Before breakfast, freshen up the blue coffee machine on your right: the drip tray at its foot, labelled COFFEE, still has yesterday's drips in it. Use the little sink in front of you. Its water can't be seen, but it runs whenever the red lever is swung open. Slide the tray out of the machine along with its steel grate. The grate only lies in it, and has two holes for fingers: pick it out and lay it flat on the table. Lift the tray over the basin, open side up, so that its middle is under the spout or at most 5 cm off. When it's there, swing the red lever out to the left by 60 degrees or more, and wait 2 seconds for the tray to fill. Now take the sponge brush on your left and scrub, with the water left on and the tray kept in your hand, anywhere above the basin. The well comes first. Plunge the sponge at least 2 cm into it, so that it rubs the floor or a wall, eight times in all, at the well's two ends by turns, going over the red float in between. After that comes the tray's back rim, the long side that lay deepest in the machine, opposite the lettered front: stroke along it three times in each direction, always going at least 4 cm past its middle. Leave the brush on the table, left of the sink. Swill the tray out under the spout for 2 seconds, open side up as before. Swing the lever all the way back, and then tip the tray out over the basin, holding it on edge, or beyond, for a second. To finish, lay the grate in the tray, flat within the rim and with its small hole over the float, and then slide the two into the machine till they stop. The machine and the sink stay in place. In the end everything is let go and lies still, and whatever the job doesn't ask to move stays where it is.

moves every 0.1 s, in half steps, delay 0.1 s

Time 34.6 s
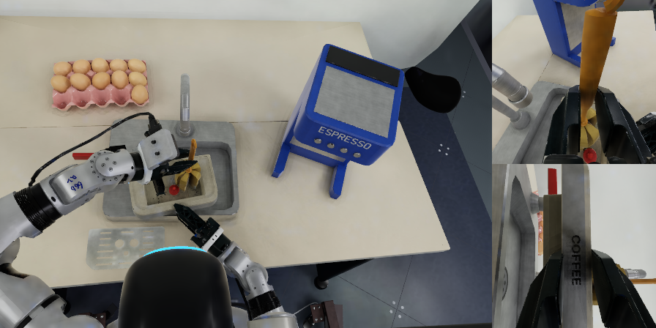C563 R490691317419490558502401487021e546695251 L499660328585536539537513408013e431638281

L503518504
R499496497 L499508502
R499496497 L499508502
L500508500
L499506502
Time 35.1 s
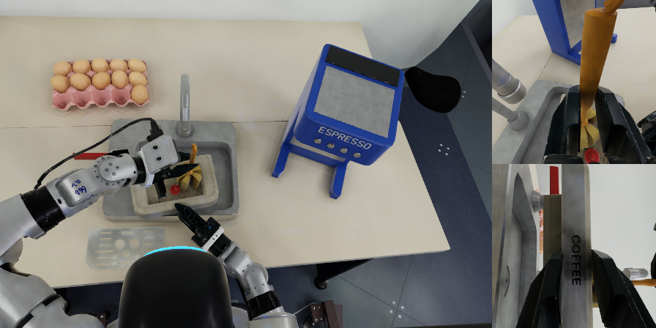C563 R491691318419491558502401487021e546695251 L500663328585535538536515408013e431640281

L497506501
L497506501
L497504501
L497504501
L497504501
L500474496
L503444490
L501416485
R502508505 L504396480
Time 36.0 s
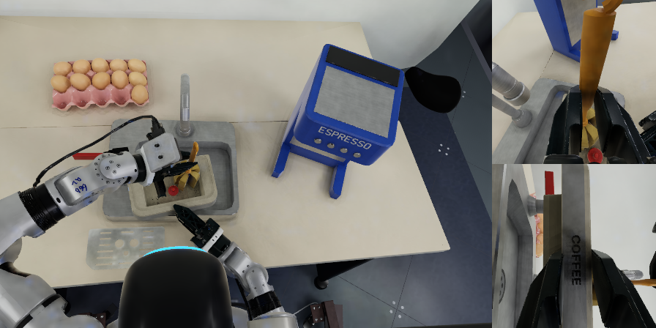C563 R490689316418488556504401485021e546695251 L499658328583539540537516408011e430638280

R502512505496504495490 L476414472501504494490
R501508503 L443444467499504493491
R502506501 L421478465499504493491
R500504500 L426496461501508494490
L458496473503508495491
